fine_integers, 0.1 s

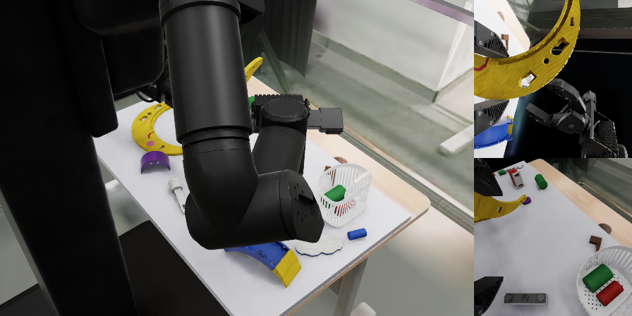R 238 -118 162, 32 44 -84, -49 -68 -54, 108. L 223 27 181, 33 -93 -15, -93 -35 9, 63. Camera -320 -720 898, 45 58 -68, 79 -61 0
23839,-11799,16160,-24621,7959,-2316,10800,22312,2710,18122,16195,-10290,13006,6253

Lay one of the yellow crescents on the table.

23701,-9448,15925,-23507,9349,-1315,10800,23357,698,18112,14548,-10179,13911,2196
